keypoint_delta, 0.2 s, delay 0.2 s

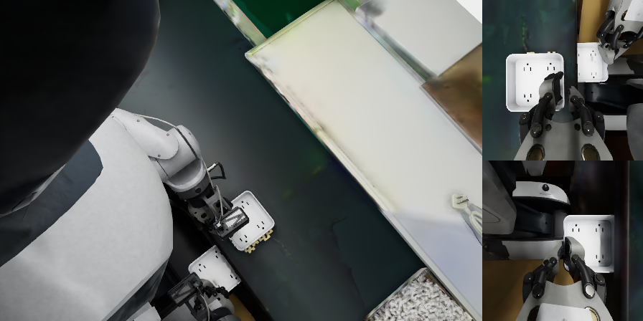R -94 998 -20, -43 72 54, 78 0 62, 2. L -36 943 100, 42 72 -55, -79 0 -61, 2. Camera 970, 0 96 28, 100 0 0

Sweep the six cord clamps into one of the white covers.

R500500500504500503496500497 L566481512489501496484501488
